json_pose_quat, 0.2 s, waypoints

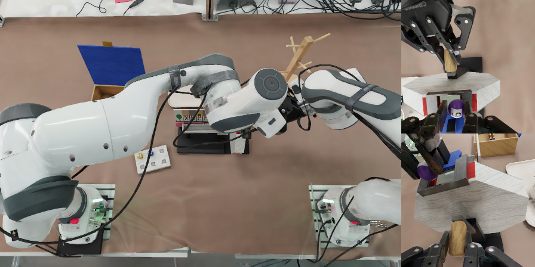R 281 -181 205, -12 67 -73, 98 -1 -18, 23. L 254 -106 282, 15 -1 -99, -99 5 -15, 25. Camera -43 27 1046, 32 1 -95, 0 -100 -1
{"right": {"position": [0.281, -0.181, 0.205], "rotation": [0.310, -0.683, -0.631, -0.197], "gripper": 0.023}, "left": {"position": [0.254, -0.106, 0.282], "rotation": [0.051, -0.687, 0.723, -0.056], "gripper": 0.025}}

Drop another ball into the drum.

{"right": {"position": [0.279, -0.182, 0.208], "rotation": [0.309, -0.684, -0.630, -0.197], "gripper": 0.000}, "left": {"position": [0.266, -0.105, 0.280], "rotation": [0.066, -0.696, 0.712, -0.065], "gripper": 0.000}}
